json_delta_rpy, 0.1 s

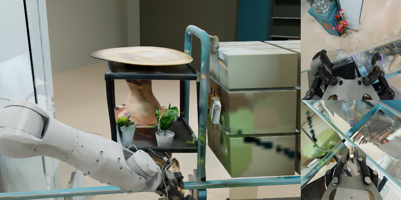R 141 -927 42, 59 -59 -55, 5 71 -70, 12. L 555 329 422, 78 -24 -57, -30 -95 -1, 120. Camera -890 -759 622, 96 -7 -27, -8 -100 -1

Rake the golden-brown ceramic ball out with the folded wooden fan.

{"right": {"position": {"x": 4.3, "y": -1.1, "z": -1.4}, "rotation": {"roll": 0.1, "pitch": -0.4, "yaw": 0.1}, "grip": 0.00}}
